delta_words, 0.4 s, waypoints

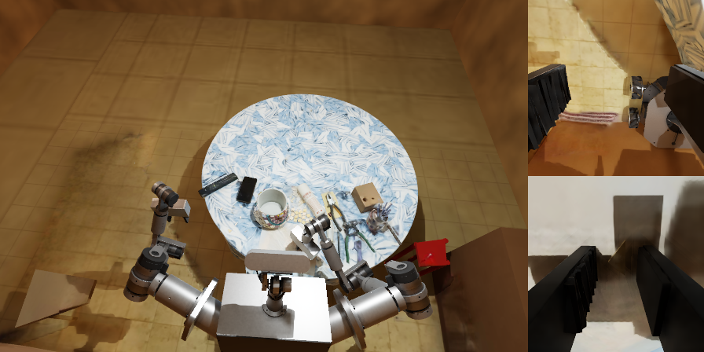R 171 1337 372, 0 100 0, 64 0 -77, 30. L -406 1216 486, -2 100 -2, 100 2 -5, 72. Camera 1351, -1 86 51, 100 1 0

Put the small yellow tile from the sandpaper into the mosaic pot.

R right 0 tipaway 0 close 5 L left 1 up 2 tipaway 0 close 1
